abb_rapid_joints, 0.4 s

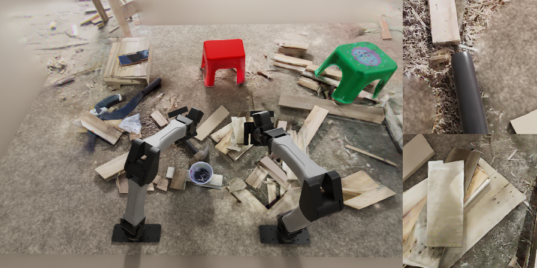R joints 18 90 69 -32 11 15, 370 -209 125, 62 0 -78, -1 -100 0, 74. L joints -30 122 98 -45 -33 -51, 436 134 56, 52 34 -78, 48 -87 -5, 67. Camera -154 13 986, 55 2 -83, 1 -100 -2
T_ROB_R: MoveAbsJ [17.7,89.9,69.3,-32.4,10.9,14.5], vmax, fine, tool0;
T_ROB_R: g_MoveTo 74.0;
T_ROB_L: MoveAbsJ [-29.6,122.1,97.7,-45.1,-33.3,-51.2], vmax, fine, tool0;
T_ROB_L: g_MoveTo 66.9;

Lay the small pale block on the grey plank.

T_ROB_R: MoveAbsJ [13.3,79.5,65.6,-36.4,7.5,10.4], vmax, fine, tool0;
T_ROB_L: MoveAbsJ [-21.3,120.8,99.9,-41.1,-23.2,-33.5], vmax, fine, tool0;
T_ROB_L: g_MoveTo 67.6;
